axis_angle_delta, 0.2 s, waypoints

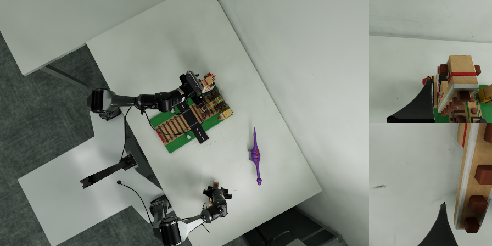R 305 -351 58, 12 13 -99, -78 62 -1, 54. L 464 146 307, 81 5 -58, 7 -100 0, 79. Camera 294 -5 1331, 2 4 -100, 88 -47 0

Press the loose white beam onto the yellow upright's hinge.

right position: -0.1 0.3 -1.2; rotation: 0.95 -0.13 -0.27 1.0; gripper: 5.4
left position: 0.0 0.0 0.0; gripper: 8.0
